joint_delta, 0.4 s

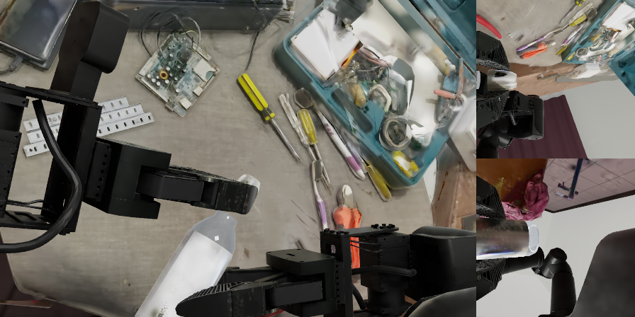R joints 20 -39 6 -135 72 -62 -6, 156 39 227, -4 100 -5, -25 4 97, 47. L joints -20 54 -28 -129 131 54 15, 252 -32 253, -5 -95 -32, -41 -27 87, 26. Camera 149 213 733, 25 -44 -86, -11 -90 43

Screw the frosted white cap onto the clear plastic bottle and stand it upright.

R503500498498501499497456 L514511512492496499488474
